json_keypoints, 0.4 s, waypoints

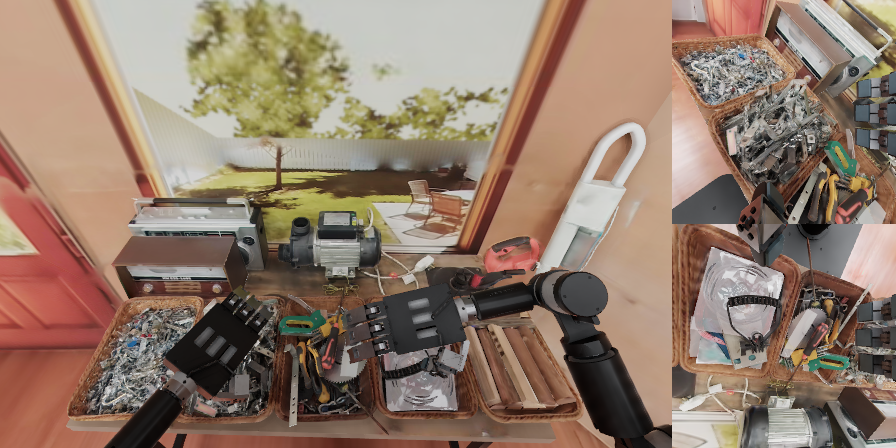R 364 -146 249, 33 -18 -93, -50 -87 -1, 114, tips -112 -40 144, -161 -173 131, -136 -195 131, -110 -215 123. L 352 203 235, 11 36 -93, 97 17 18, 114, tips -112 41 144, -160 174 130, -136 196 130, -109 215 121. Base. Head 0 41. Camera 37 0 887, 75 -1 -66, 0 -100 1
{"right": {"points": [324.2, -124.4, 360.7, 397.0, -87.7, 250.0, 330.0, -203.7, 248.6], "thumb": [-111.9, -40.1, 144.3], "index": [-160.9, -172.9, 130.9], "middle": [-135.6, -194.9, 130.9], "ring": [-109.6, -214.6, 122.8]}, "left": {"points": [338.2, 159.3, 346.1, 416.5, 213.9, 247.2, 286.6, 191.6, 222.9], "thumb": [-111.8, 41.3, 144.1], "index": [-160.3, 173.6, 130.0], "middle": [-135.6, 196.2, 129.6], "ring": [-109.2, 215.3, 121.2]}, "base": [0.0, 0.0, 0.000], "head": [0.000, 0.717]}

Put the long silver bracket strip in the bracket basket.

{"right": {"points": [324.2, -124.3, 360.8, 397.0, -87.6, 250.1, 330.0, -203.6, 248.7], "thumb": [-111.8, -40.3, 144.2], "middle": [-135.7, -195.0, 130.8], "ring": [-109.1, -214.0, 123.1]}, "left": {"points": [338.3, 159.3, 346.1, 416.7, 213.9, 247.3, 286.9, 191.8, 222.9], "thumb": [-111.5, 41.3, 144.2], "index": [-160.6, 173.9, 129.8], "middle": [-135.3, 195.9, 129.8], "ring": [-108.6, 214.5, 121.5]}, "base": [20.2, -1.5, -0.002]}
